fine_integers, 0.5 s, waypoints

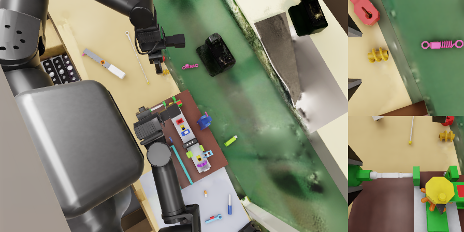R 161 139 97, 1 45 -89, -2 -89 -45, 30. L 321 308 74, 1 -21 -98, -38 -90 19, 61. Camera 192 -67 973, 8 16 -98, 88 -48 0
16148,13888,9748,-26715,340,-24,2966,32124,30761,7415,28754,-5671,747,6073

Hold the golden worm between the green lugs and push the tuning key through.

16150,13893,9749,-26728,331,-29,1738,34163,29993,6081,29465,-3755,-313,6092
